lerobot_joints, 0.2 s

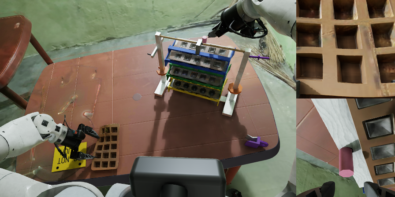R joints 34 -75 -67 -47 -68 -24 -54, 645 -119 323, 36 49 -79, -80 60 0, 29. L joints -35 -15 83 -84 -41 -28 -49, 292 371 17, 0 -57 -82, -100 -1 0, 82. Camera -4 -11 851, 54 17 -82, 9 -99 -14
{"right_j1.pos": 33.6, "right_j2.pos": -74.9, "right_j3.pos": -67.4, "right_j4.pos": -47.1, "right_j5.pos": -68.1, "right_j6.pos": -24.2, "right_j7.pos": -53.9, "right_grip.pos": 36, "left_j1.pos": -35.1, "left_j2.pos": -15.0, "left_j3.pos": 82.9, "left_j4.pos": -84.2, "left_j5.pos": -40.8, "left_j6.pos": -27.9, "left_j7.pos": -49.3, "left_grip.pos": 100}

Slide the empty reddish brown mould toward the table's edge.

{"right_j1.pos": 33.6, "right_j2.pos": -74.9, "right_j3.pos": -67.4, "right_j4.pos": -47.1, "right_j5.pos": -68.1, "right_j6.pos": -24.2, "right_j7.pos": -53.9, "right_grip.pos": 37, "left_j1.pos": -35.6, "left_j2.pos": -15.4, "left_j3.pos": 83.0, "left_j4.pos": -87.0, "left_j5.pos": -40.4, "left_j6.pos": -25.6, "left_j7.pos": -47.8, "left_grip.pos": 100}
